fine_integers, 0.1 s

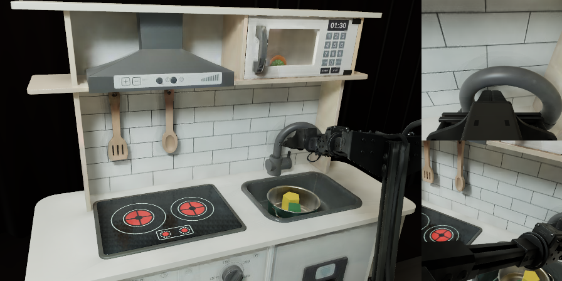R 449 -190 84, 92 -18 -34, -19 -98 -1, 0. Camera -210 351 410, 84 -40 -37, -42 -91 4
44880,-18959,8435,24754,-2396,17429,0

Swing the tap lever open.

46044,-18934,7869,24873,-2485,17361,0
